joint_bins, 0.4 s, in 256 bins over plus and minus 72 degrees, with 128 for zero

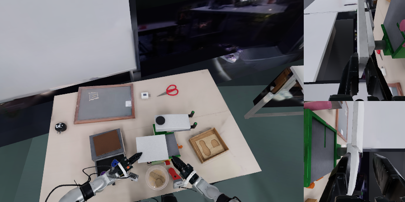R joints -50 -103 84 -42 -13 -2 -34, 257 -109 193, 71 70 -11, 12 4 99, 33. L joints -29 82 -55 -35 27 4 18, 278 51 185, 63 -78 -2, 2 4 -100, 8. Camera 73 -4 1067, 50 1 -87, 3 -100 1

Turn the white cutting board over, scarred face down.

128 129 129 126 129 132 127 105 131 122 131 119 118 143 118 0
